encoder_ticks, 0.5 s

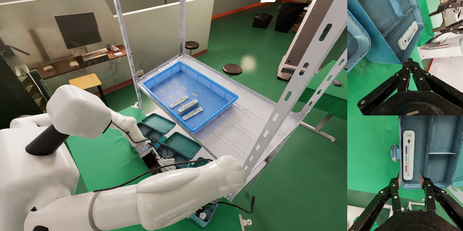R joints 143 -54 -148 26 -34 -90 -36, 423 -407 180, 1 11 -99, 97 26 3, 43. L joints -98 80 84 -72 69 38 -109, 366 -276 141, 0 -87 -49, -30 -47 83, 0. Camera 178 -517 1047, 44 54 -72, 77 -64 0
3675,1428,366,2340,1662,1025,1641,43,938,2961,3007,1234,2836,2475,808,0

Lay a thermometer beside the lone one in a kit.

3749,1415,353,2498,1652,1091,1748,44,764,2901,3031,1155,2850,2543,659,17
